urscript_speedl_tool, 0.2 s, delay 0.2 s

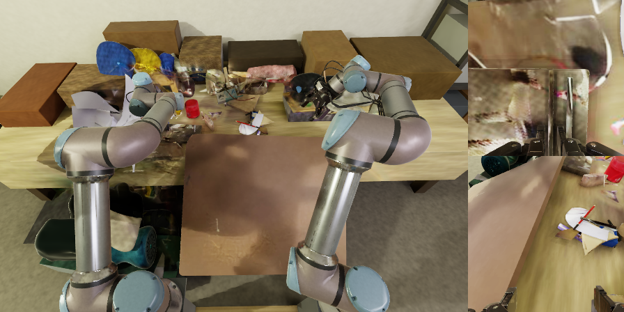R 334 761 875, -55 84 -1, -23 -14 96, 88. L -408 874 920, 1 100 9, -100 1 9, 16. Camera 922, -2 78 63, 100 2 0

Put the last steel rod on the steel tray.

speedl(in_tool([0.000, 0.000, 0.000, 0.00, 0.00, 0.00]), a=5) # right
rq_move(0) # right
speedl(in_tool([-0.005, 0.000, -0.028, 0.00, 0.00, 0.00]), a=5) # left
rq_move(89) # left
